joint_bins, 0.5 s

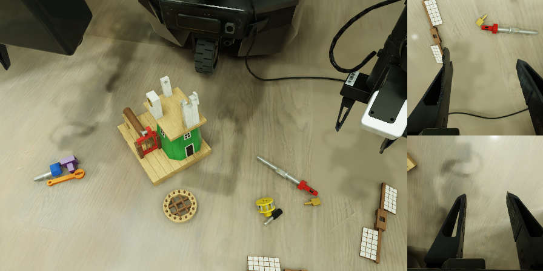R joints 2 45 -11 -27 -2 -16, 200 -329 271, 15 0 -99, 29 -95 4, 41. L joints 1 46 -11 -27 -1 19, 203 336 280, 16 2 -99, -32 -94 -7, 62. Camera 516 163 642, -56 -14 -82, -25 97 0

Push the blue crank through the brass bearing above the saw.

135 156 123 108 123 89 101 131 154 127 105 112 170 154
